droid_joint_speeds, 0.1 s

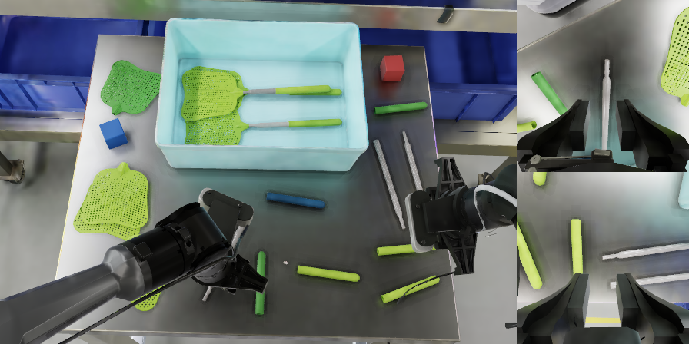R joints -2 84 -56 15 56 -108, 293 -263 66, 18 20 -96, 97 12 21, 26. L joints -51 96 -65 3 56 -30, 216 47 36, 10 -7 -99, 40 92 -3, 28. Camera 16 9 842, 41 -2 -91, 2 -100 3

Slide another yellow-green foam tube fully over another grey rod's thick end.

[0.01, -0.01, 0.00, 0.01, -0.01, 0.01, 0.69, 0.00, 0.01, -0.01, 0.00, 0.02, -0.01, 0.68]
